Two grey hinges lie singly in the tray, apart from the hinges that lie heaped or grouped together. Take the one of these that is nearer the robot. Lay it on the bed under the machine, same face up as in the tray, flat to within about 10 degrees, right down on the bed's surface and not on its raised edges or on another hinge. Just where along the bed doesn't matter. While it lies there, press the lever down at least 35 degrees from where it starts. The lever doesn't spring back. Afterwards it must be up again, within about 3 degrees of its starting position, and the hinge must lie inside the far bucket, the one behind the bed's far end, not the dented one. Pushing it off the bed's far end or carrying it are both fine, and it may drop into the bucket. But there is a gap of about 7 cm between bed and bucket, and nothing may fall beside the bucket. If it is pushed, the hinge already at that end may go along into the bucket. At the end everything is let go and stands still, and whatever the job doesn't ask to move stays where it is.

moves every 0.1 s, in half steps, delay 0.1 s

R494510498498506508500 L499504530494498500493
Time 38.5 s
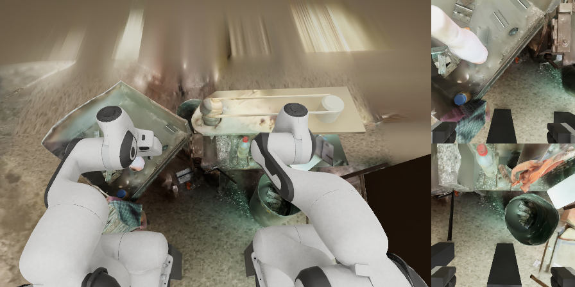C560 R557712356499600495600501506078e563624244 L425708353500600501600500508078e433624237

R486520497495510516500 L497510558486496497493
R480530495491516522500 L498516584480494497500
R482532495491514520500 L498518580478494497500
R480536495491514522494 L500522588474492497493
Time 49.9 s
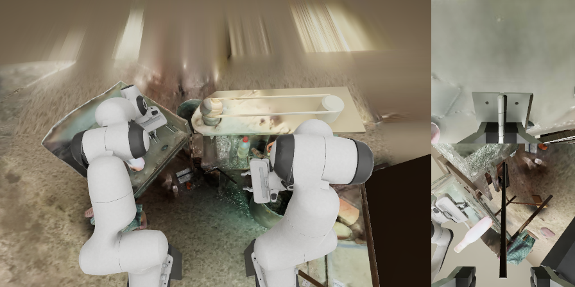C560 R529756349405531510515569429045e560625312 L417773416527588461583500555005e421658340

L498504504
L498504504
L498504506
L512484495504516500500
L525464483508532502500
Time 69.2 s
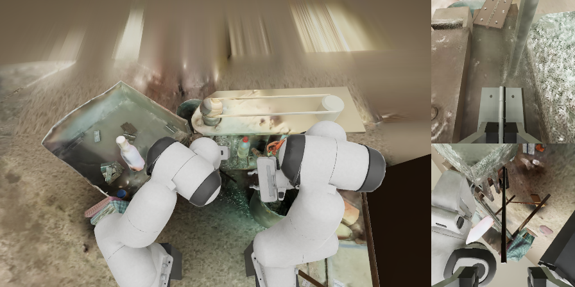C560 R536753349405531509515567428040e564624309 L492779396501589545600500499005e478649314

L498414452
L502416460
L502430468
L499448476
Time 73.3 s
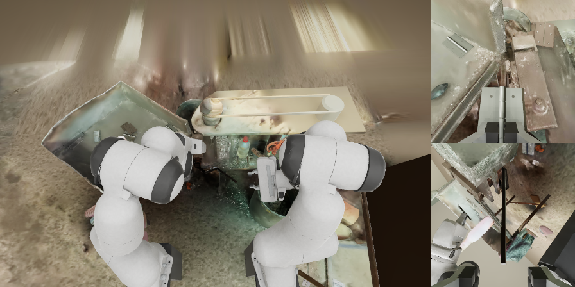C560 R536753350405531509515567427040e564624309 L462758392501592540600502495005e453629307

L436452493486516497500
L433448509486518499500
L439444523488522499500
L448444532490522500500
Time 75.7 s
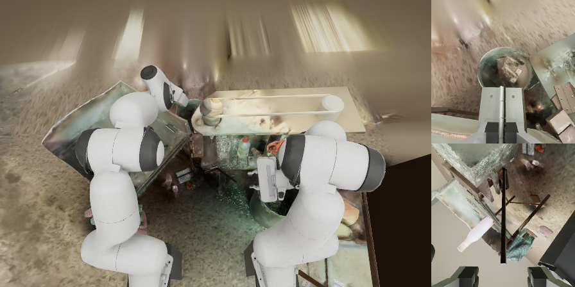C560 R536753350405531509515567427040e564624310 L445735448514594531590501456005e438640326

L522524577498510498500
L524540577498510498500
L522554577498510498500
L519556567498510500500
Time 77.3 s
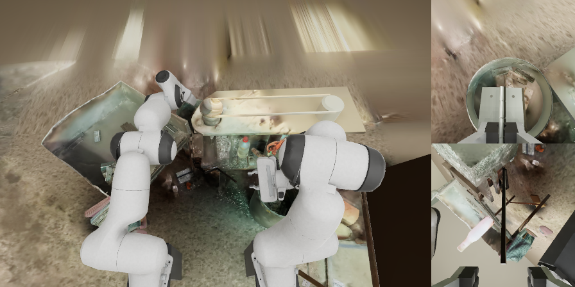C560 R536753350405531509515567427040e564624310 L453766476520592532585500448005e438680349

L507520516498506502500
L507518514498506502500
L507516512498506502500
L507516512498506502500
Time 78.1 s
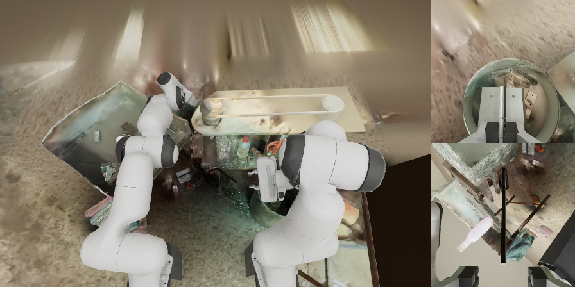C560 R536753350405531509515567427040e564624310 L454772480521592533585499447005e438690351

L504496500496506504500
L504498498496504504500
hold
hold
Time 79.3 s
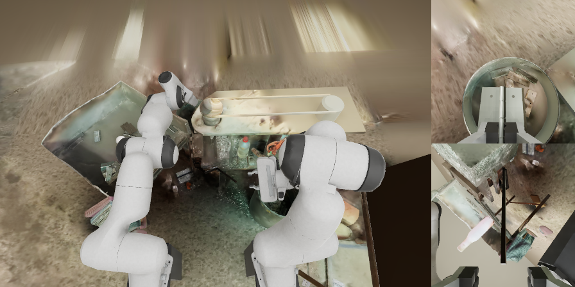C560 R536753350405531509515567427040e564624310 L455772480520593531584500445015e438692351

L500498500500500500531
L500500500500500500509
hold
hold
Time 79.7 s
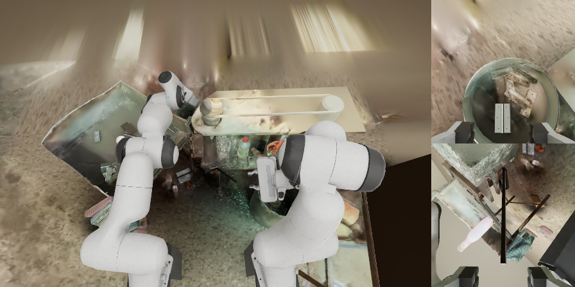C560 R536753350405531509515567427040e564624310 L455772480520593531584500446046e438691351

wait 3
L485468483
L472438467
L458408452
L451386438
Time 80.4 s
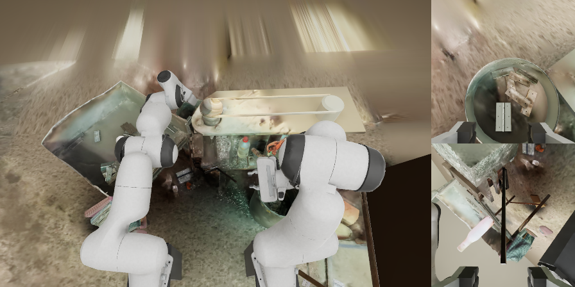C560 R536753350405531509515567427040e564624310 L453769480520593531584500446044e437688350

L448378425
L450378415
L466416424
L481452437
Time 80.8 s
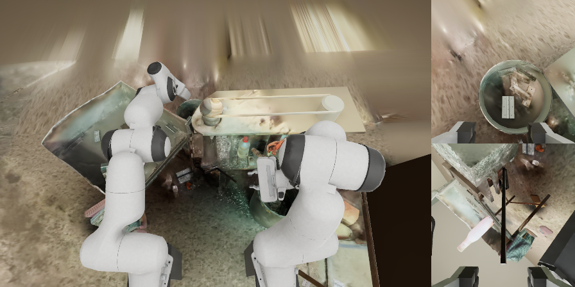C560 R536753350405531509515567427040e564624310 L446752475520593531585500447044e434671347

L492484452
L500500466
L499504476
L497504480
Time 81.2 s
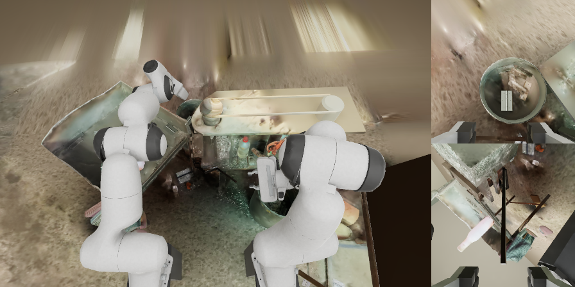C560 R536753350405531509515567427040e564624310 L444748470520593531584500446044e433662343

L495506482
L497508486
L496506492
L500504498
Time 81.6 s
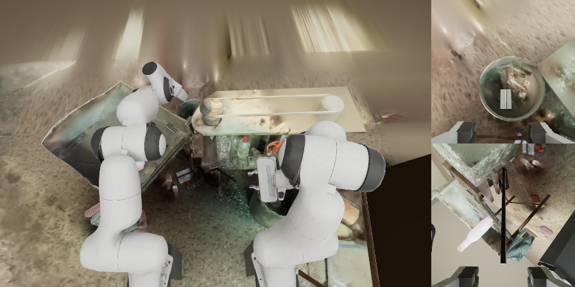C560 R536753350405531509515567427040e564624310 L444748468520593531584500445044e433660342

hold
L502500506
L502500506
L502500506
L502500506
L502500506
L502500506
L500500506
L500502504
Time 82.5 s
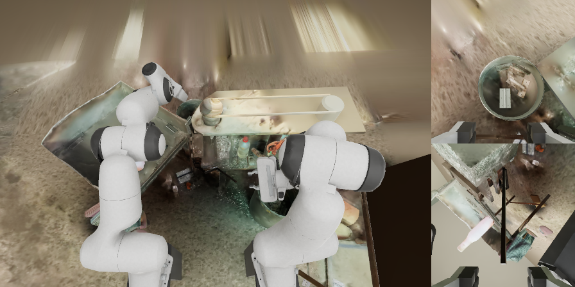C560 R536753350405531509515567427040e564624310 L444748468520593531584500445044e433660342

L500504504
L500504502
L500504502
L500504502
L500504502
L500504502
hold
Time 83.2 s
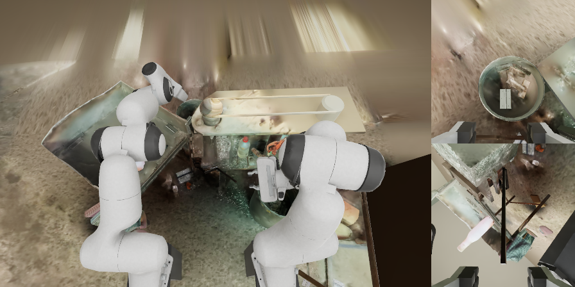C560 R536753350405531509515567427040e564624310 L444748468520593531584500445044e433660342

hold
hold
hold
hold
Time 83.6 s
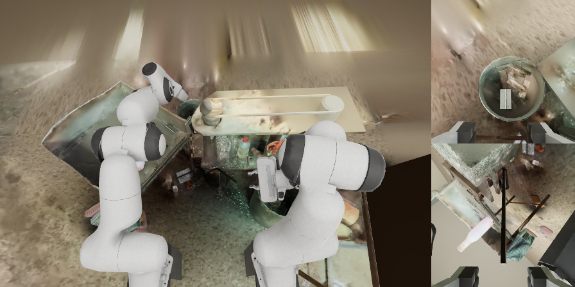C560 R536753350405531509515567427040e564624310 L444748468520593531584500445044e433660342

hold
hold
hold
hold
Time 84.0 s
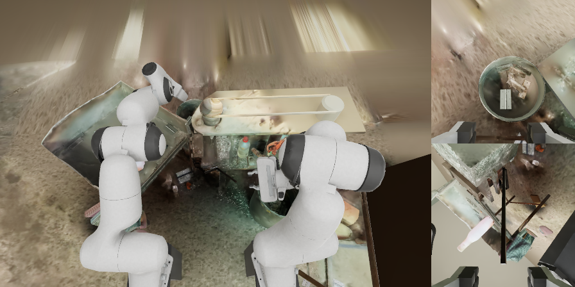C560 R536753350405531509515567427040e564624310 L444748468520593531584500445044e433660342

done
